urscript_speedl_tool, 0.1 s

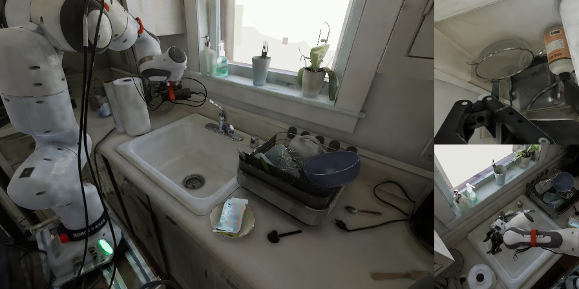R -271 377 1069, -35 66 66, -90 -4 -44, 76. Camera 589, 0 55 84, 100 1 0

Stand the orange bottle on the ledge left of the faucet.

speedl(in_tool([-0.040, 0.006, 0.075, -0.06, -0.07, -0.09]), a=5)
rq_move(40)
